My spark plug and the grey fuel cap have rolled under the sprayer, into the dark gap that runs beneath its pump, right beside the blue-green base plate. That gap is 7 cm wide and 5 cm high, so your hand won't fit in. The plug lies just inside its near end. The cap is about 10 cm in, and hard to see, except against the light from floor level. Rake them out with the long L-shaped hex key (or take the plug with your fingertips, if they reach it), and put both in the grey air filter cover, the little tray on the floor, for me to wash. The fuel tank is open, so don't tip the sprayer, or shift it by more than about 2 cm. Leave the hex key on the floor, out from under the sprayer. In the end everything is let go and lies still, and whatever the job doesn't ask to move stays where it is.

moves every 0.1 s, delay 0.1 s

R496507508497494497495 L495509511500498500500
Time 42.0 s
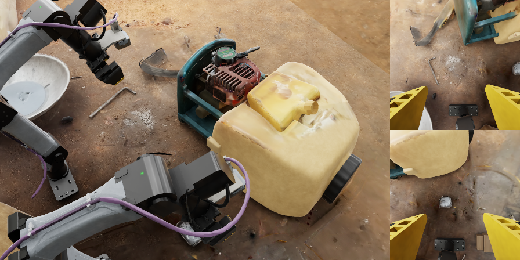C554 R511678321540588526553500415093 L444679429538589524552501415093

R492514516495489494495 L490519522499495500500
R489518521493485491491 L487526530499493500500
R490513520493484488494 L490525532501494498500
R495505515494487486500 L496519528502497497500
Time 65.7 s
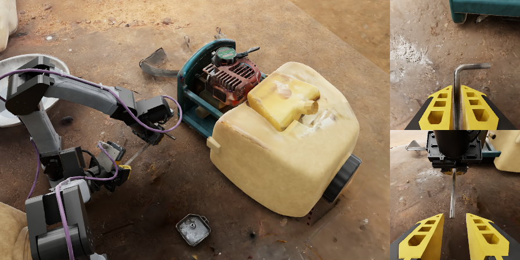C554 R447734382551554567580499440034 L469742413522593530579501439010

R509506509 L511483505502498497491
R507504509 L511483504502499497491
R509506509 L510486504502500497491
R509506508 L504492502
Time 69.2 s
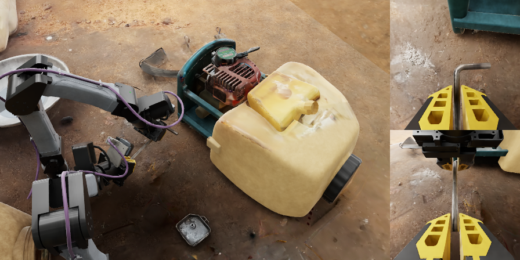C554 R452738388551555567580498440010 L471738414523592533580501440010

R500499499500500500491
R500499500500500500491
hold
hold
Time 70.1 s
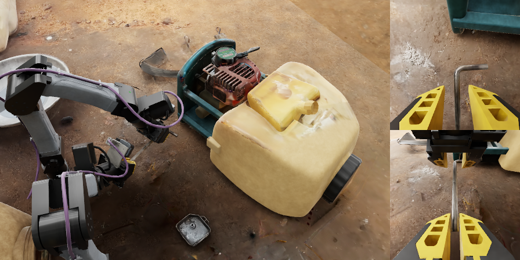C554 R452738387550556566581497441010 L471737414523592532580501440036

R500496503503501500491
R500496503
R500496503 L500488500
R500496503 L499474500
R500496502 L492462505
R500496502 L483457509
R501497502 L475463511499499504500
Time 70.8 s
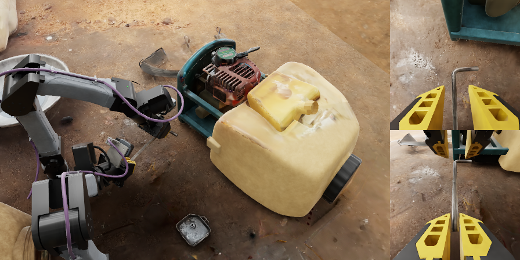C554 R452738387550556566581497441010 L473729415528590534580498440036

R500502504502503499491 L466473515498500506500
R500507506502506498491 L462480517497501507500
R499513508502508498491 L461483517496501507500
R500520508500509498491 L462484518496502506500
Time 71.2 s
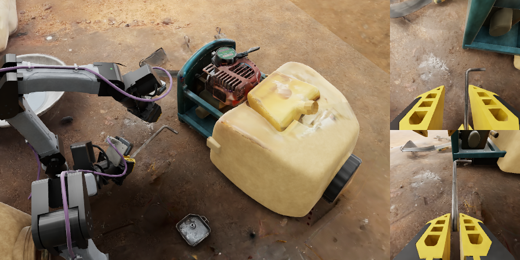C554 R451737389552553567579500438010 L465719422527589536581499442036

R501524506499510497491 L465484519496504505500
R502523505499510497491 L466485519496505504500
R504521506499509497491 L468486520496505503506
R506521505499508497491 L470487520496506502506
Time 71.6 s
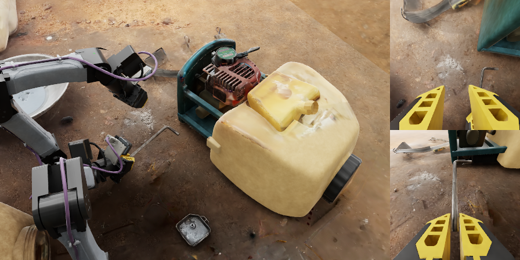C554 R450741393558551563573501432010 L454713432524590537583501444037

R508520505498508497491 L472489520496507502500
R510519504497506497491 L475490519496507502506
R511517502496504498491 L479492516495508501506
R513516500496503498491 L483493513495507500500
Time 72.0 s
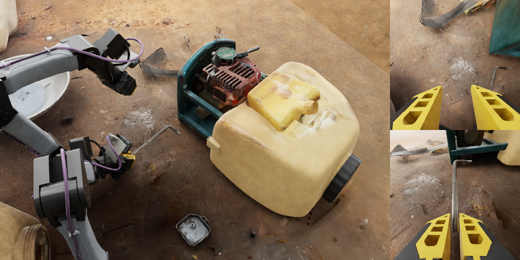C554 R450743396562549562570502428010 L444709442523590538582503443045

R512516499495502497491 L487496509495507500500
R512516499495502497491 L492498504495506500500
R511517499494501497491 L494500503495506500500
R511516499494501497491 L495501502494505500500
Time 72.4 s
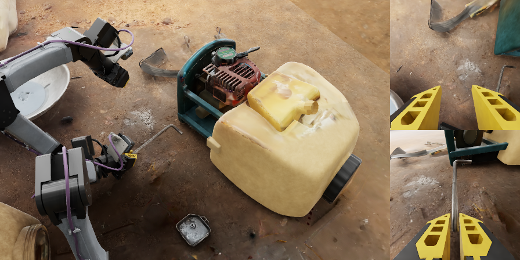C554 R452744398562548562568504427010 L439706447524589538580503440047

R511516499493501497491 L496502502494504500500
R511517499492500497491 L497503502494503500500
R510517498492500497491 L498505501494503500500
R510519498492499497491 L497505502494503500500
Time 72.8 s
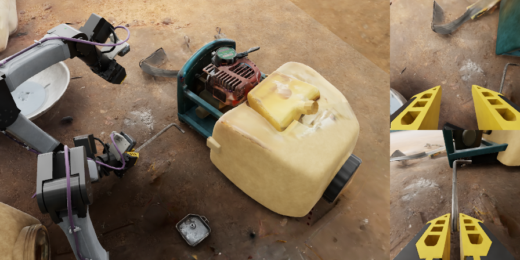C554 R453743399563547561568505426010 L437705450525589538579503439047

R509519498492499497491 L497505502494503500500
R507519498492499498491 L499505500493502500500
R506518497492499498491 L502506498493502500500
R505518497492499498491 L503506496493502500500
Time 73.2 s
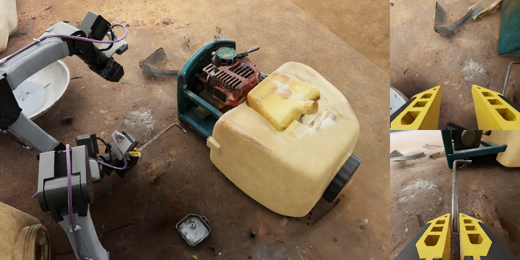C554 R455744400564547561567504426010 L435705451525589538579504439047

R505518496492499498491 L503506495493502500500
R505519496492499498491 L502506495494501500500
R504516495493499499491 L502506495494501499500
R502510497495499500491 L502506496495501500500
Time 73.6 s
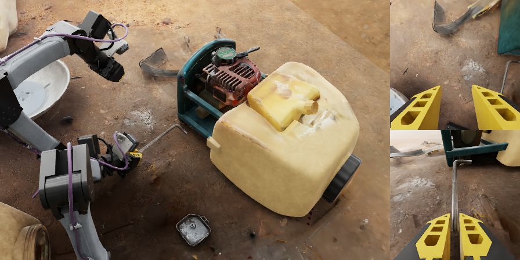C554 R456746399565548559567501426010 L436705451525590536578503438047

R500505498497499500491 L501504497496501500500
R499504498 L500502498
R500503498
R500503498
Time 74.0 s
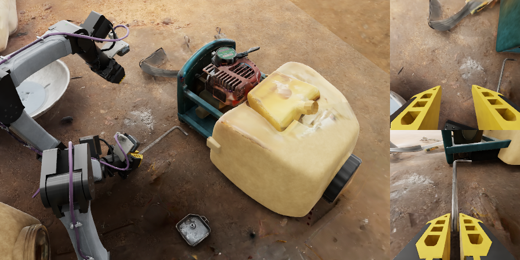C554 R456747399564549559568500426010 L436706450525591532578500437047

R500502498
R500502498
hold
hold
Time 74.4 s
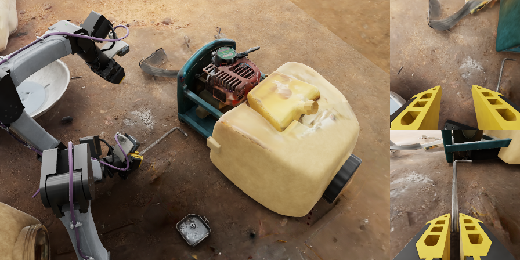C554 R456748399564550558568498427010 L436706450525591531578500437047

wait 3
R505499504500500499491
R510499507499500498491
R515499511499500497491
R517498514499500497491
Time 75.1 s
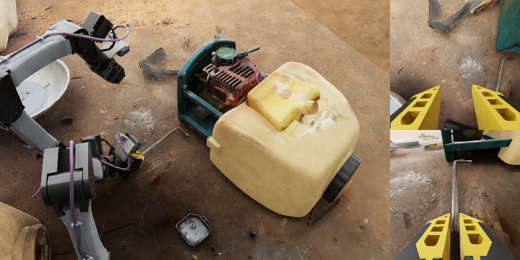C554 R458749399565550557568496426010 L436706450525591531578500437047

R517497518
R517495521
R518494524503499499491
R519494525504499499491
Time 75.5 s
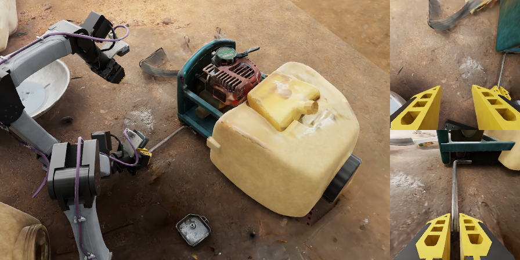C554 R465750404567551554566492426010 L436706450525591531578500437047

R519494527505498500491
R519493527505498500491
R522492528505498500491
R522491528506498499491
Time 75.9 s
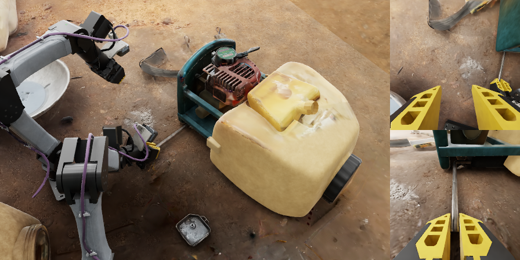C554 R471750410567551554566491426010 L436706450525591531578500437047

R522492529506498499491
R523492529505498499491
R523492529505499499491
R523492528505498499491
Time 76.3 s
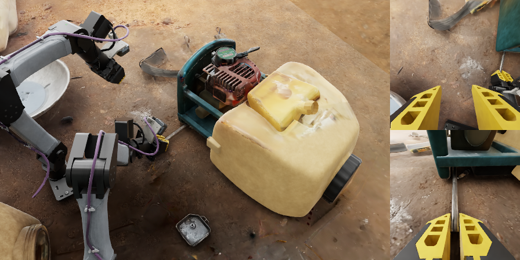C554 R478750417568549555566492426010 L436706450525591531578500437047

R520494525504498500491
R519495523503498500491
R517495522503498500491
R516496520
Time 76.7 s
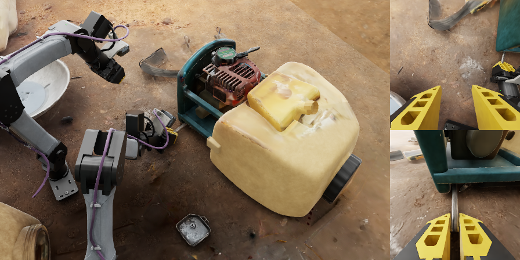C554 R485749424568548556566493425010 L436706450525591531578500437047

R510498513
R505498508
R501499505499498504491
R500500505496499508491
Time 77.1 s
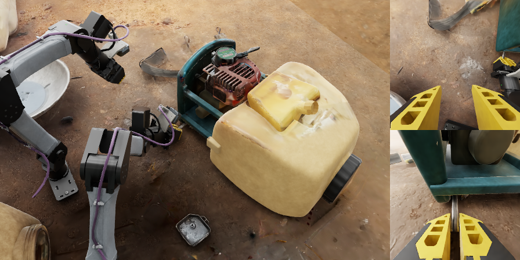C554 R488750427567549556567493426010 L436706450525591531578500437047

R500500505495499511491
R499503503494499514491
R497507499494499513491
R495510496493498513491
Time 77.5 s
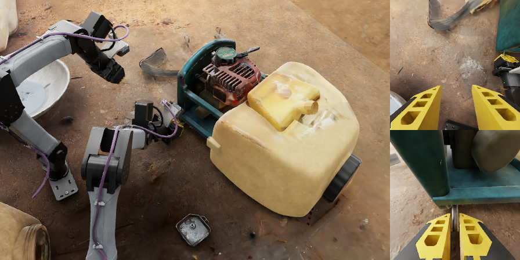C554 R489747430566553553566494425010 L436706450525591531578500437047

R493513493493498512491
R493514493494498511491
R489514489495498510491
R484514485495498509491
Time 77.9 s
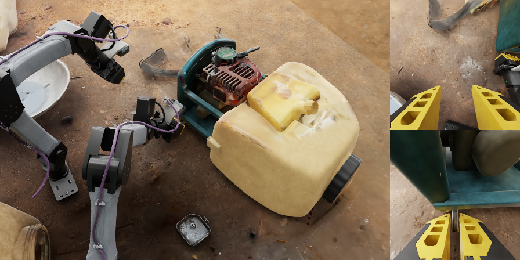C554 R490747430564557552566494425010 L436706450525591531578500437047

R479514480495497509491
R474514474495497509491
R469513469496498508491
R466510468497499507491
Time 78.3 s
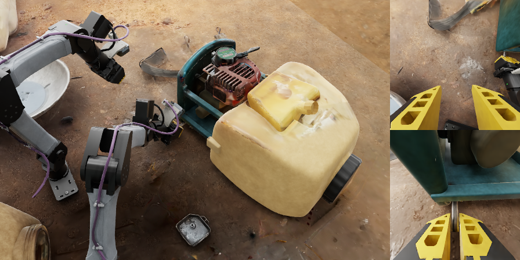C554 R487748427562559551567495426010 L436706450525591531578500437047

R463508467498500505491
R463506468498500504491
R463504468499500504491
R464502467499500504491
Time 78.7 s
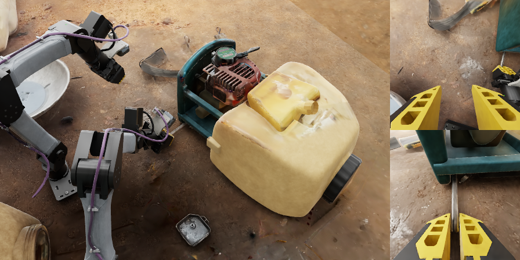C554 R479749419561561551567495426011 L436706450525591532578500437047

R464501466500500504491
R465500466500501503491
R467500464500501503491
R469501462499501503491
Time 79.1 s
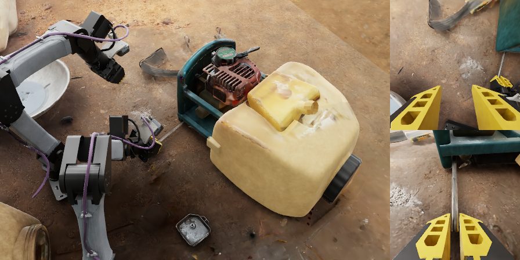C554 R469750411560561551567495426010 L436706450525591532578500437047

R473497461
R476492462
R481491460
R485490460502502501491
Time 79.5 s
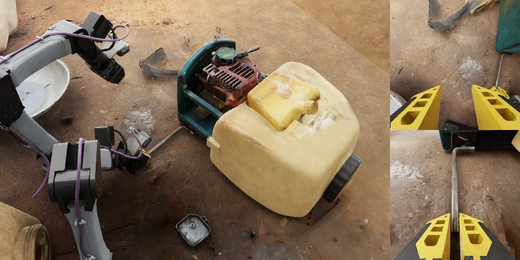C554 R460752400558565550569495428010 L436706450525591532578500437047

R488490459503501500491
R490490460503501500491
R490490463503500500491
R491490467503500500491
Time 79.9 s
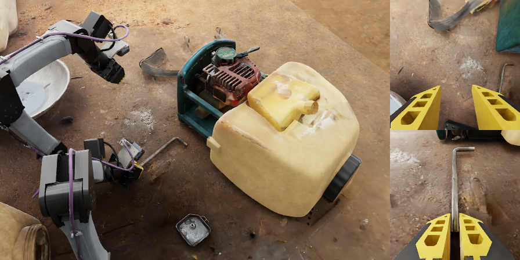C554 R456752388556566550570494429010 L436706450525591532578500437047

R492490470503501500491
R493491472503501499491
R496491479503502499491
R500489487504502498491
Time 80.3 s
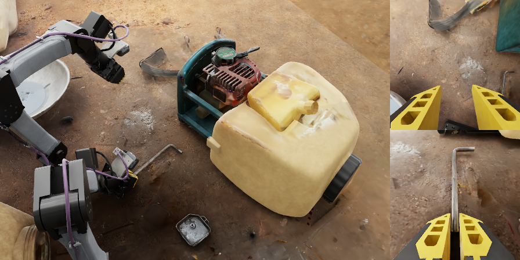C554 R452751381554567551572495431010 L436706450525591532578500437047

R504487495505503497491
R505482499507503494491
R505477502508503493491
R504471503510502491491
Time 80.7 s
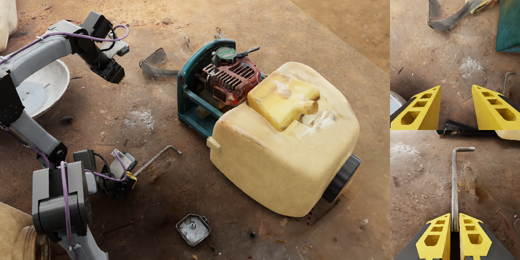C554 R452750380555566551571495430010 L436706450525591532578500437047

R503467504512501491491
R502469504511501492491
R502476502509501494491
R503483499507501496491
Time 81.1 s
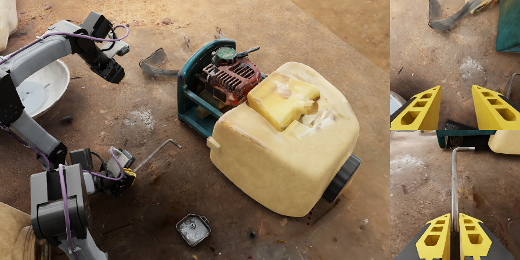C554 R452746381559560555571494430010 L436706450525591532578500437047

R502486499506501497491
R502486499506501497491
R502487498506501497491
R501488499505501498491
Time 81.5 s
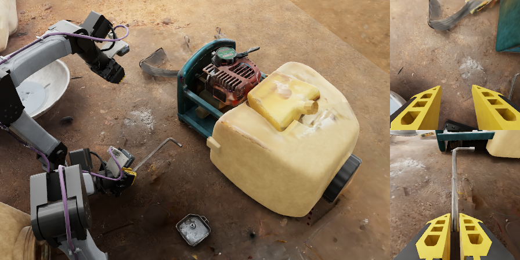C554 R453744381560558556571494429010 L436706450525591532578500437047

R501492500503501499491
R500497500
hold
hold
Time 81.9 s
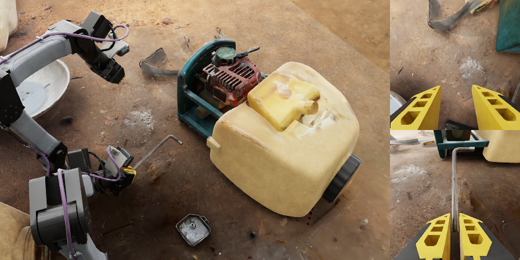C554 R453742381561554557570496429010 L436706450525591532578500437047

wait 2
R498505509499501502491
R496508519498502504491
R494511528497503507491
R493516532496503508491
R495517519495502507491
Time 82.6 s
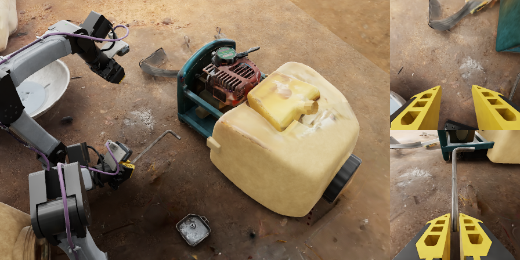C554 R451741387561554558569499428010 L436706450525591532578500437047

R501520514493502507491
R506520512493502506491
R506518513494502506491
R506518511494501505491
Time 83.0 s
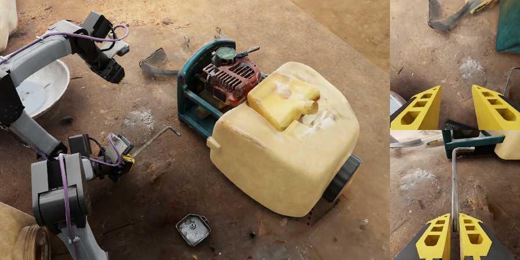C554 R451743393560557556568501427010 L436706450525591532578500437047

R506517509494500504491
R508516509494500504491
R506515507494499503491
R505514508495499503491
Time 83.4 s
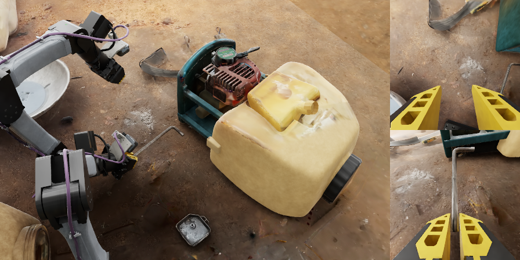C554 R453744396560559554566502425010 L436706450525591532578500437047

R505514508495498503491
R506514510495498503491
R507513511495498503491
R504511511496498503491
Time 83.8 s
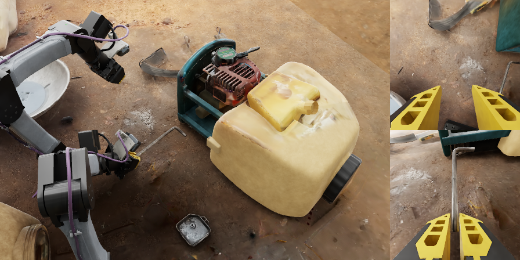C554 R455745396559561553566501425010 L436706450525591532578500437047

R501510509497498503491
R500510507497498502491
R500510506497498502491
R500510506497498502491
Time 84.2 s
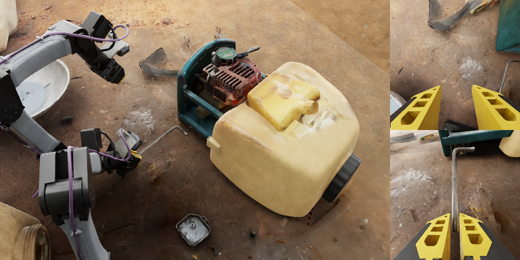C554 R455746397559561553566500425010 L436706450525591532578500437047

R500510506497499503491
R500509505498499502491
R500505503
R500503500
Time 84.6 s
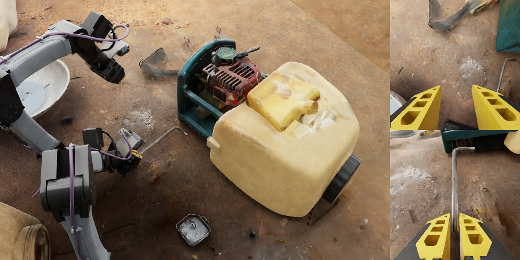C554 R455748398558563552567500426010 L436706450525591532578500437047

hold
hold
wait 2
R505499504499500499491
R509499507
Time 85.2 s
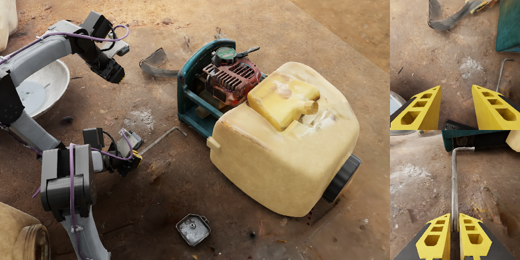C554 R455748399557563552567500426010 L436706450525591532578500437047

R513499510498500498491
R514499510498500498491
R513499511
R512499512499499498491
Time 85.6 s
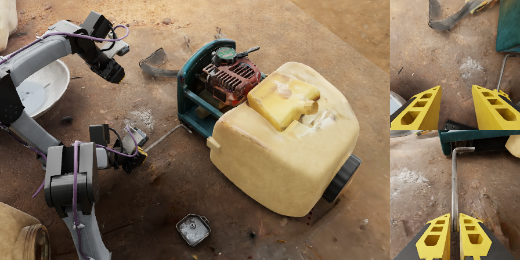C554 R460748402559563551567498425010 L436706450525591532578500437047

R513499514
R513499516
R513499517
R513498517502498499491
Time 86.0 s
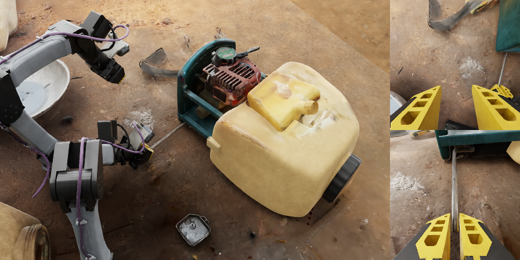C554 R465748405560563549566495425010 L436706450525591532578500437047

R512498517502498499491
R513497517502497499491
R513496518503497500491
R513496519503498500491
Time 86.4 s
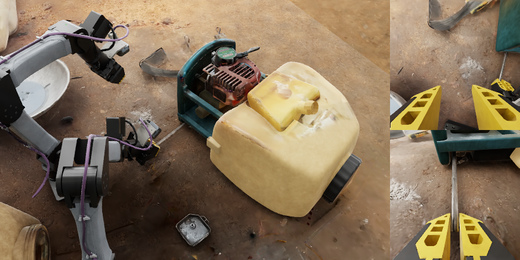C554 R470749409560563549567494426010 L436706450525591532578500437047

R512496520503498500491
R512497521503498500491
R512497520503497500491
R513496519503498500491
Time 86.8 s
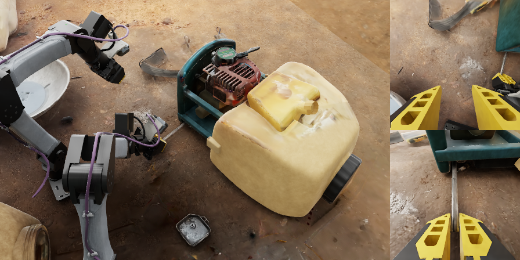C554 R475749414560562550567495426010 L436706450525591532578500437047

R512496519503498500491
R511495519503498500491
R506496515503498500491
R505497513502498501491
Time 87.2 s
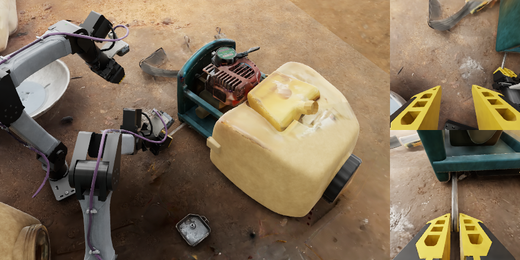C554 R480749419561561551567495426010 L436706450525591532578500437047

R504498512502498501491
R505498513502498501491
R503499509
R502499508
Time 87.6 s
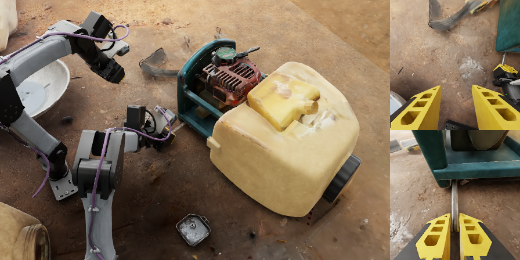C554 R482748422560561551567495426010 L436706450525591532578500437047

R502499508
R504499510
R505499509
R503499507
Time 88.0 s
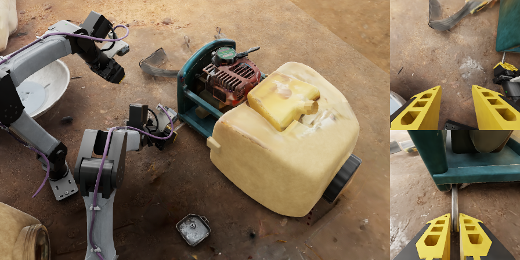C554 R483748423560561552568496426010 L436706450525591532578500437047

R500499505
R498499504
R497499503
R497499503
R497499503
R498499503
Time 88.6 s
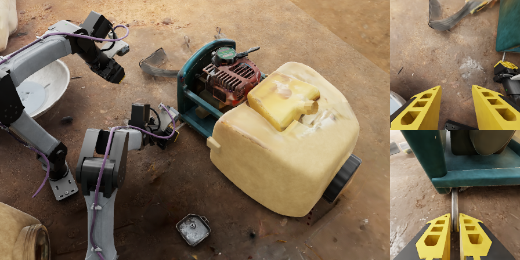C554 R484748424560561552568496427010 L436706450525591532578500437047

R498499502
R498499502
hold
hold
